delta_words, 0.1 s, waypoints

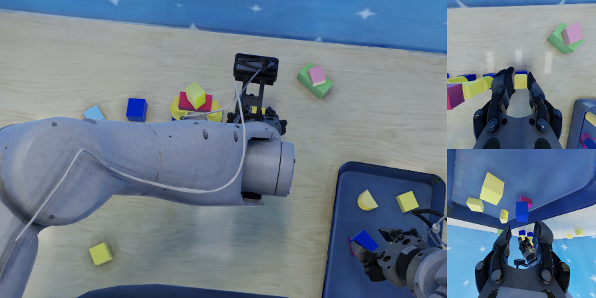R 243 944 64, -27 91 33, -77 0 -64, 45. L 61 966 296, 7 82 57, 99 0 -12, 24. Camera 1020, 0 97 23, 100 0 0

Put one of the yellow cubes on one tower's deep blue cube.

R left 1 tipaway 0 open 1 L down 1 near 1 tipaway 0 open 15
